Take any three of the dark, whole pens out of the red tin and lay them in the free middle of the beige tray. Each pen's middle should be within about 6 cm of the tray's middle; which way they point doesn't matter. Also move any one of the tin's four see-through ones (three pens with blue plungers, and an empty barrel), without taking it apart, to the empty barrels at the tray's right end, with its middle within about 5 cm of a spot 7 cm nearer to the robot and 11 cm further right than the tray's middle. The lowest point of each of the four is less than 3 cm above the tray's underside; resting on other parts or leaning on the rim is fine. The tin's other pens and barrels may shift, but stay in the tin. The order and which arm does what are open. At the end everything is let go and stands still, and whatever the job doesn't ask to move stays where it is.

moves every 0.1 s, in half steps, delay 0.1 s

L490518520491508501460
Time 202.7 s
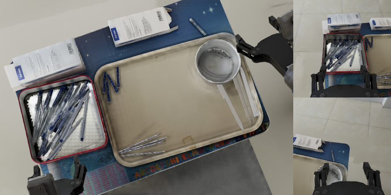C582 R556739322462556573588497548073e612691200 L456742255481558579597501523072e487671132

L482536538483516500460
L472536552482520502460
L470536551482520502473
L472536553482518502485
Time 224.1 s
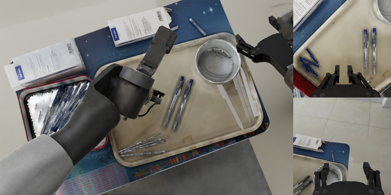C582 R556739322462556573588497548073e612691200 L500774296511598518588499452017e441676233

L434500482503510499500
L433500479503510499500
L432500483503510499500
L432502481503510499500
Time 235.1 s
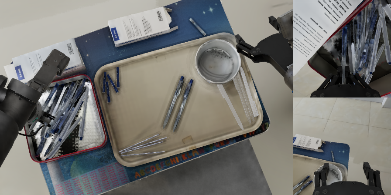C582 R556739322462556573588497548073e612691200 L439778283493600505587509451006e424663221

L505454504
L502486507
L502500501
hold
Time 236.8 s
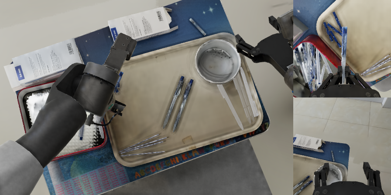C582 R556739322462556573588497548073e612691200 L479772287499600503591502460006e434672229

L567504508498496499500
L572512508497496497500
L569516509500494496500e542504535
L564526507e542500535
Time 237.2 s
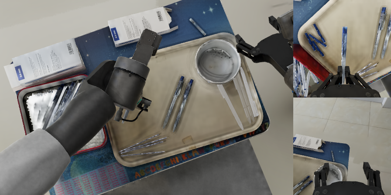C582 R556739322462556573588497548073e612691200 L492772289500600502592501462006e442675234

L555534508
L554544505
L549548501
L529532498
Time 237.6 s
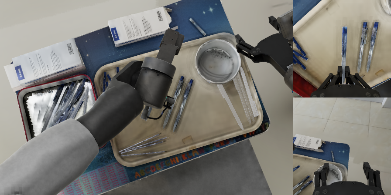C582 R556739322462556573588497548073e612691200 L506780291501600502593500464006e453677240

L514528497
L506534500e524500511
L503530497e519498511
L496520500
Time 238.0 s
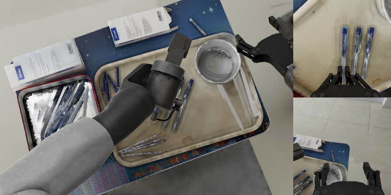C582 R556739322462556573588497548073e612691200 L510786290501600502593499464006e459679242

L495510502499500502514
L498506499499500502508
L501500498
L501498498
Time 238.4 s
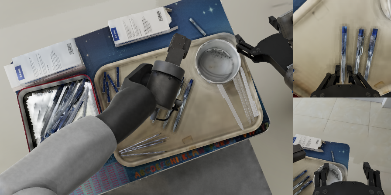C582 R556739322462556573588497548073e612691200 L509788291500600502593500464015e460679243

L501474498
L500452500
L500466506
L502488505
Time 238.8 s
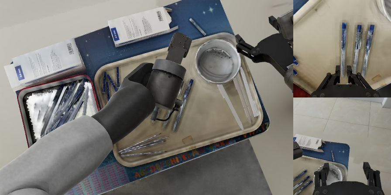C582 R556739322462556573588497548073e612691200 L509782290500600501593500464014e457678242

hold
hold
L479486492503496499500
L457472484507492498500
L443470481510490497500
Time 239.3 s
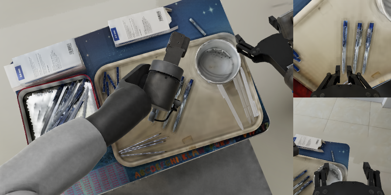C582 R556739322462556573588497548073e612691200 L507780289500600503594501465014e453677241

L448472479508492496500
L446478478508492496500
L444480479510492497500
L441488476509490499500
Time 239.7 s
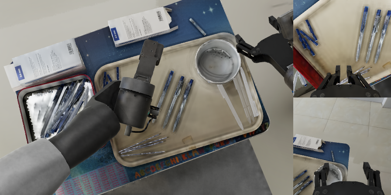C582 R556739322462556573588497548073e612691200 L495775285502600509596501471014e439674232

L443494475508490496500
L444500473508492496500
L440502471507492498500
L441504469505492498500
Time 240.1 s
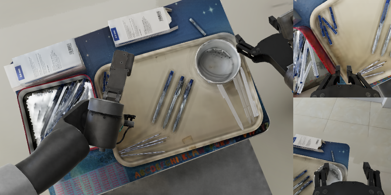C582 R556739322462556573588497548073e612691200 L483773281503599516597501478014e429670222

L440504471507492498500e467490439
L465502480504494500500e484500458
L475502480503494497500
L470500484505494498500
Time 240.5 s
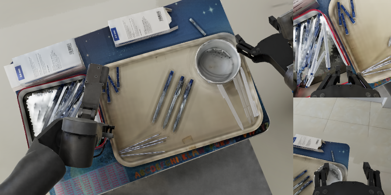C582 R556739322462556573588497548073e612691200 L473774276503598521598501482014e423668212

L460504481503494499500
L481502489
L485502490502498501500
L485502490503498499500
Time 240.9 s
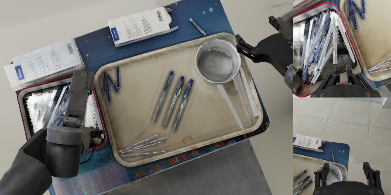C582 R556739322462556573588497548073e612691200 L467773274503597523599501485014e420666208

L483504487
L486502491502498501500
L488502493503496499500
L488502491
